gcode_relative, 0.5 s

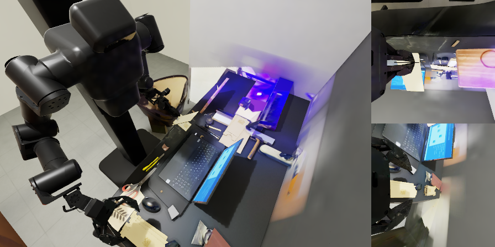R 376 -334 202, 78 22 -59, 26 -96 -2, 95. L 94 286 102, 93 6 -35, 35 2 94, 3. Camera 563 -273 930, -37 50 -78, 80 59 1

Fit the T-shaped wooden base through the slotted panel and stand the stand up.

T1 G91 G1 X-20.5 Y50.4 Z15.3 A2.0 B-0.5 C6.4 S81.5
T2 G91 G1 X24.6 Y-12.3 Z24.1 A3.8 B-5.7 C-7.0 S0.0
